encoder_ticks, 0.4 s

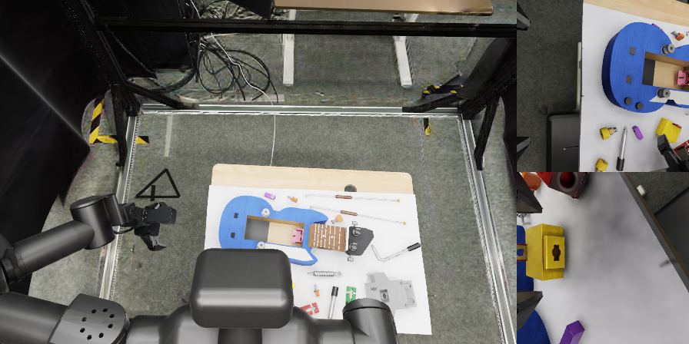R joints 17 -24 70 -91 130 29 77, 121 -107 41, 52 -30 -80, 51 86 1, 85. L joints -64 77 -105 -117 22 20 -36, 300 260 191, 0 -42 -91, -100 0 0, 107. Camera 59 -16 1364, 36 -1 -93, 3 -100 2
2236,1775,2846,1009,3533,2382,2924,85,1316,2927,859,719,2302,2277,1638,107

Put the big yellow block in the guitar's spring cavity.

2228,1784,2838,1042,3517,2389,2897,84,1316,2927,859,719,2302,2277,1638,107
